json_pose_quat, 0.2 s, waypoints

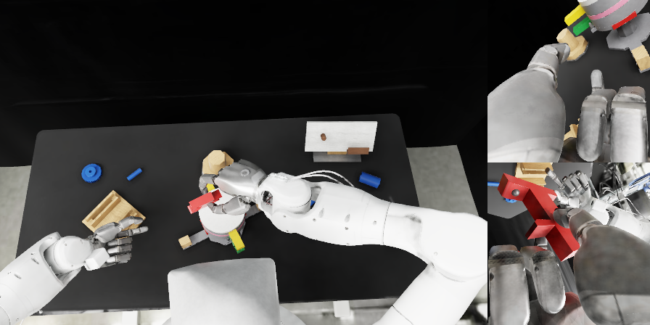R 409 27 294, -2 59 -81, -95 -26 -16, 17, tips -51 -80 195, -49 -106 195, -30 -76 98, -10 -80 91, 9 -86 81. L 408 218 146, 30 -96 -2, -16 -3 -99, 41, tips -48 71 195, -48 121 195, -25 80 97, -5 82 92, 13 87 82. Camera 69 -34 1240, 41 -3 -91, -10 -99 -2
{"right": {"position": [0.409, 0.027, 0.294], "rotation": [0.244, -0.771, 0.557, 0.192], "gripper": 0.017, "thumb": [-0.051, -0.080, 0.195], "index": [-0.049, -0.106, 0.195], "middle": [-0.030, -0.076, 0.098], "ring": [-0.010, -0.080, 0.091], "little": [0.009, -0.086, 0.081]}, "left": {"position": [0.408, 0.218, 0.146], "rotation": [0.049, -0.163, 0.695, -0.699], "gripper": 0.041, "thumb": [-0.048, 0.071, 0.195], "index": [-0.048, 0.121, 0.195], "middle": [-0.025, 0.080, 0.097], "ring": [-0.005, 0.082, 0.092], "little": [0.013, 0.087, 0.082]}}

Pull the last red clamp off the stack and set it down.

{"right": {"position": [0.403, 0.039, 0.291], "rotation": [0.244, -0.767, 0.560, 0.196], "gripper": 0.000, "thumb": [-0.052, -0.079, 0.196], "index": [-0.049, -0.105, 0.195]}, "left": {"gripper": 0.044}}
